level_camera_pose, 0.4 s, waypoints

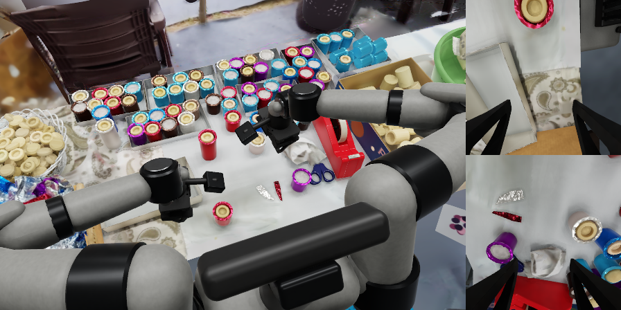R 111 760 514, -1 100 0, -44 0 90, 58. L -124 760 330, 2 100 -2, 15 -3 -99, 68. Camera 900, 0 85 53, 100 0 0
R528690379499600500456500590058 L469690333502600498515497401068

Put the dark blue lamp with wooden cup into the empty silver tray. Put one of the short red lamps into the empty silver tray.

R521691404499600500440500580060 L492695337500600500496500400070
